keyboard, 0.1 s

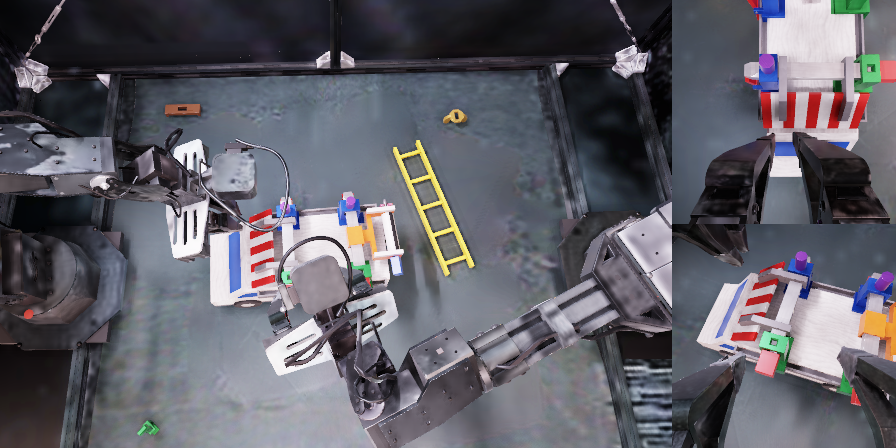R -29 613 134, -33 61 72, 91 0 42, 67. L -136 652 239, 47 88 4, 9 0 -100, 14. Camera 822, 1 94 34, 100 -1 0

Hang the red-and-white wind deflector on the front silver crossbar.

L> w1 x1
